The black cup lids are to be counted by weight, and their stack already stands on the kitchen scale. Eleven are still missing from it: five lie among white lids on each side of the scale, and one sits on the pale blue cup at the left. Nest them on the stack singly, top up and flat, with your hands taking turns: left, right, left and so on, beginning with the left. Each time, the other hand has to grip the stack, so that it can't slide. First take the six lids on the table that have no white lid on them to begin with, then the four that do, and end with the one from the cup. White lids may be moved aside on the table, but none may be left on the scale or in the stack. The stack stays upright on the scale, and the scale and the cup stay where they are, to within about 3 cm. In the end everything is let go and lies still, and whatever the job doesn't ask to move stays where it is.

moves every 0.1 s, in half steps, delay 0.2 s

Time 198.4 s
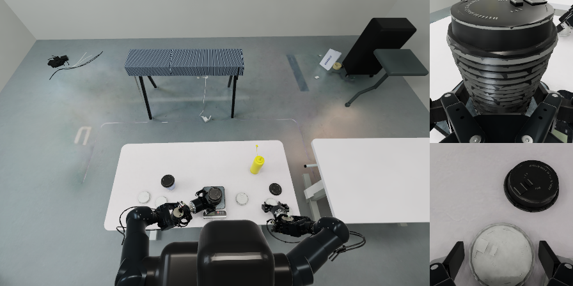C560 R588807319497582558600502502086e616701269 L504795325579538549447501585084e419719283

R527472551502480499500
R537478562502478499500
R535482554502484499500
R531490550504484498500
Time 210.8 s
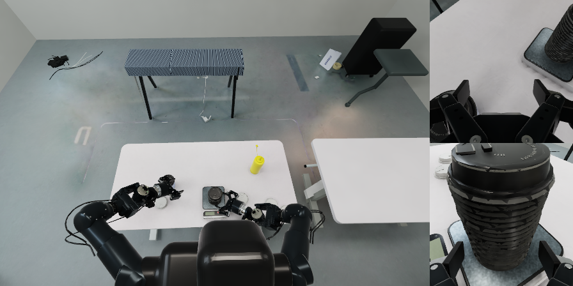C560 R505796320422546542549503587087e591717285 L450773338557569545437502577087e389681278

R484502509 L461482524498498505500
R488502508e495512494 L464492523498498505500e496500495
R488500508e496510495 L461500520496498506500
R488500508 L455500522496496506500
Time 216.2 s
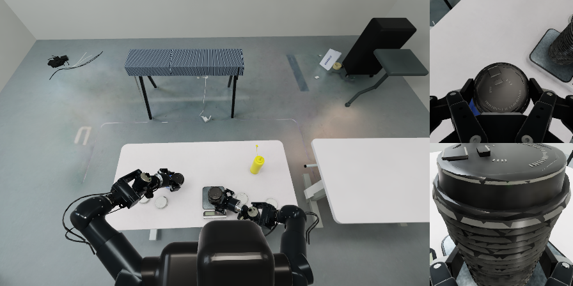C560 R500797323421543543549503587083e587721285 L454761343547578541436499577076e393673281

L576500474500508500500
L551500481
L549500482
L560502482500504500500
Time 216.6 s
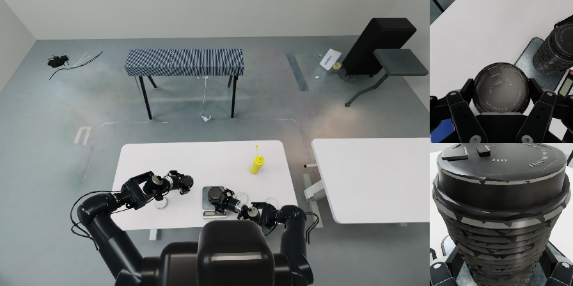C560 R500797323421543543549503587083e587721285 L467760338549578538439499579076e396674285

L579502471499508498500
L548502480
L550504480498506501500
L559506480
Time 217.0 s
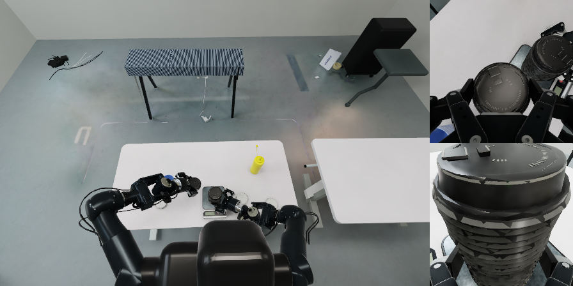C560 R500797323421543543549503587083e587721285 L477760335550578538441499581076e401675289

L578504474500508500500
L550504480499506498500
L548504480499506498500
L558506478
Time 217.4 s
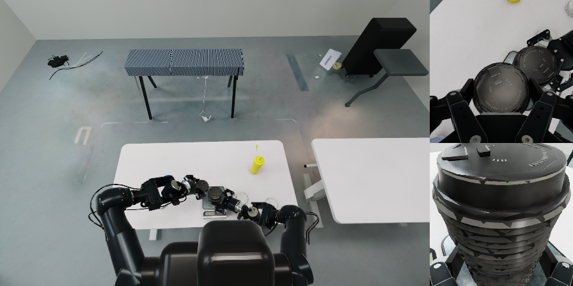C560 R500797323421543543549503587083e587721285 L488761332551578536443499582076e408677293

L574508473500506500500
L546508481
L537510485
L536514488500502500500
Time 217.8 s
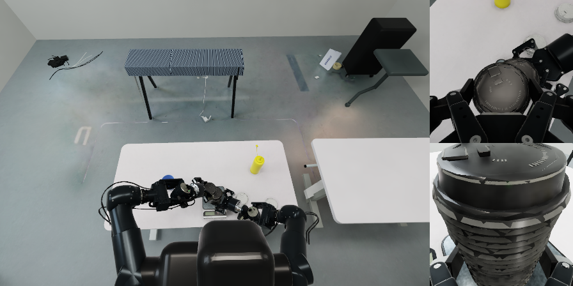C560 R500797323421543543549503587083e587721285 L499762328552578535445499584076e414680296

L542514481
L526508489
L513514494
L504520500
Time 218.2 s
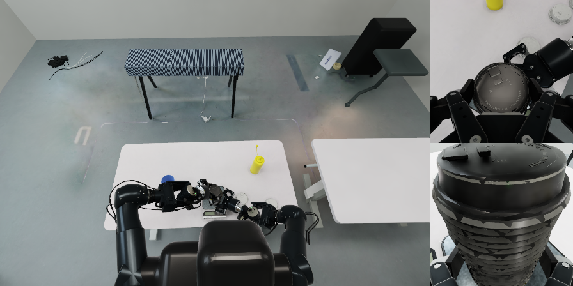C560 R500797323421543543549503587083e587721285 L505764326552578534446499584076e419682297

L501522497
L503520497
L503518497
L501518497
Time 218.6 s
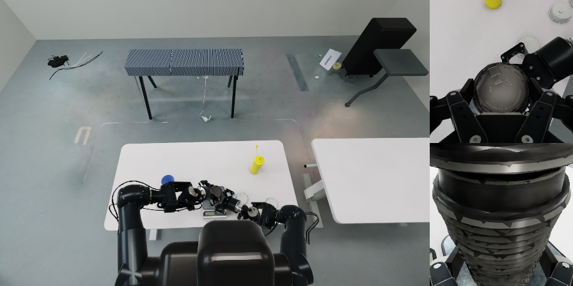C560 R500797323421543543549503587083e587721285 L505767326552578535446499584076e420684297

L501518497
L501514497
L503508497498502501514
L502502499498502501512
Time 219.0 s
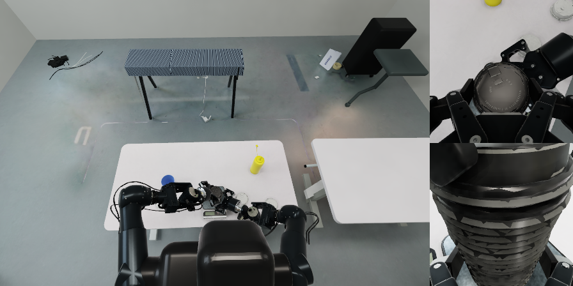C560 R500797323421543543549503587083e587721285 L505770326552578535446499584076e421686298

L500502500500502500509
hold
hold
hold
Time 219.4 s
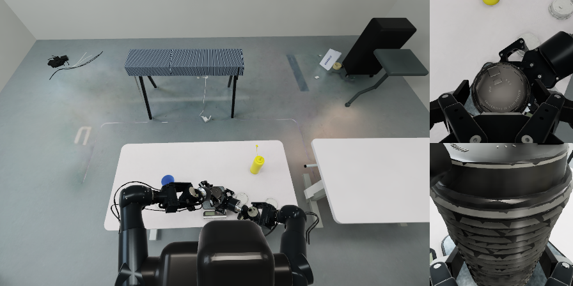C560 R500797323421543543549503587083e587721285 L506771326553578533447499585087e421686298

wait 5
R500500500500500500514 L482496489
L462492478
R519496489 L448480473
R540492477 L446466474
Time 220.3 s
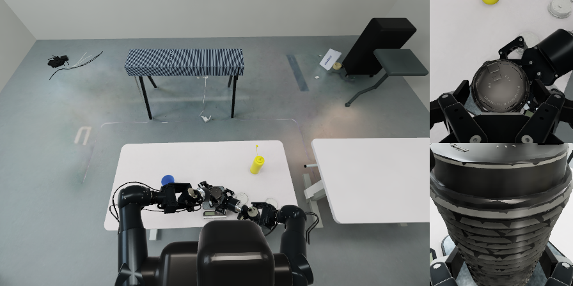C560 R500797323421543543549503587085e588721285 L503770324553578533447499585087e419685297

R551484473 L449454475
R549474473 L449450475
R539472480 L456456480
R536470484 L468466488
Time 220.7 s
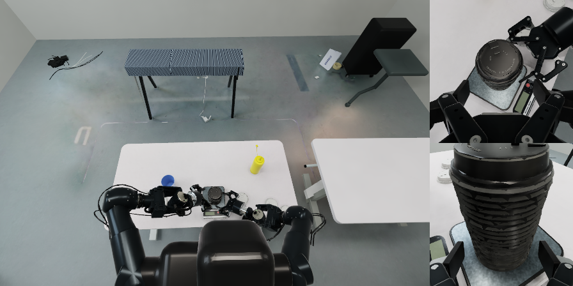C560 R508794318420543542548503587086e595717283 L492763317553578533447500585087e408679293

R532468483 L479474492
R528472485 L484480494
R523478488 L489482494
R518484492 L491486495
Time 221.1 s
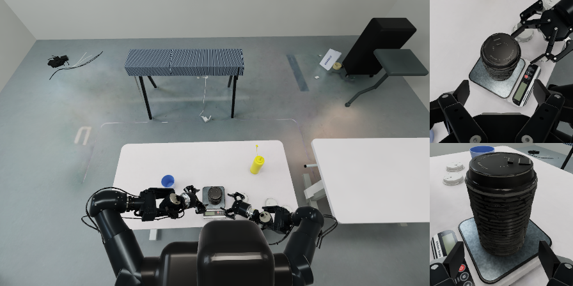C560 R514789316421543543549503587086e601712282 L488758315553578533447500585087e402675289

R515486493 L495492498
R513488494 L497496499
R510488493
R510490493
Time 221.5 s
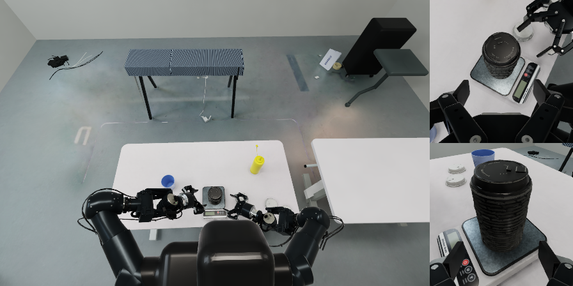C560 R517785314421543543549503587086e605708280 L486756314553578533447500585087e400673288

R511490495
R511490495
R507494497
R504498498
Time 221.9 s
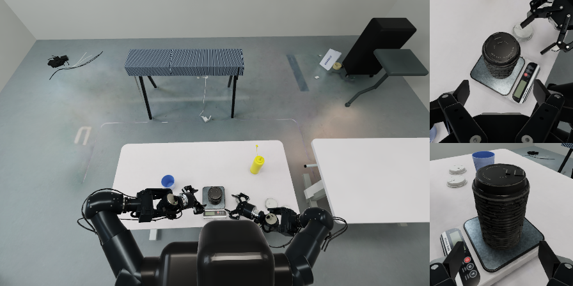C560 R519783313421543543549503587086e606706279 L486756314553578533447500585087e400673288

hold
hold
hold
hold
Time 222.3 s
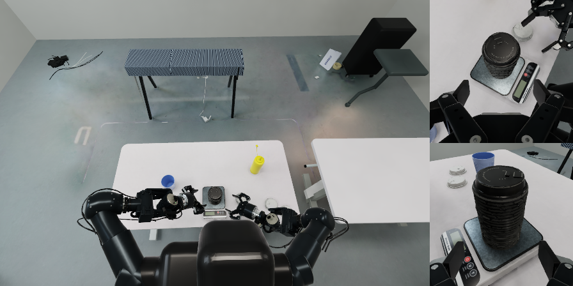C560 R519782313421543543549503587086e607705279 L486756314553578533447499585087e400673288

hold
hold
hold
hold
